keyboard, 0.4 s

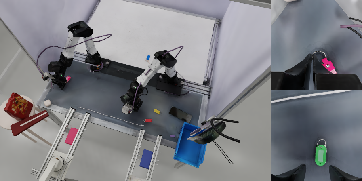R -20 1316 540, -10 97 -22, -89 1 45, 44. L -572 1317 682, -41 73 -54, -50 32 81, 2. Camera 1351, -1 89 45, 100 1 0

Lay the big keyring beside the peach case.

R> a1 r1 s1 L> f8 s1 x2
